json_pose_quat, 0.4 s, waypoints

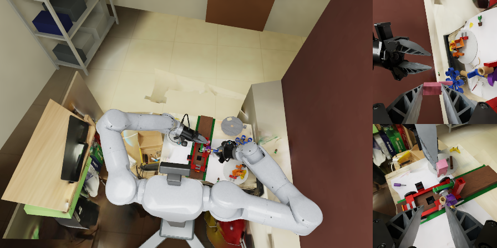R 306 -190 230, 31 57 -76, 85 -52 -5, 30. L 351 -127 243, -18 -93 -33, 16 30 -94, 25. Camera -155 -47 1355, 48 3 -88, 10 -99 2
{"right": {"position": [0.306, -0.190, 0.230], "rotation": [0.188, -0.822, -0.449, -0.293], "gripper": 0.030}, "left": {"position": [0.351, -0.127, 0.243], "rotation": [0.030, -0.118, -0.806, 0.579], "gripper": 0.025}}

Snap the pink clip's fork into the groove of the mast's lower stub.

{"right": {"position": [0.307, -0.182, 0.233], "rotation": [0.181, -0.805, -0.479, -0.299]}, "left": {"position": [0.340, -0.121, 0.228], "rotation": [0.039, -0.144, -0.815, 0.560], "gripper": 0.000}}
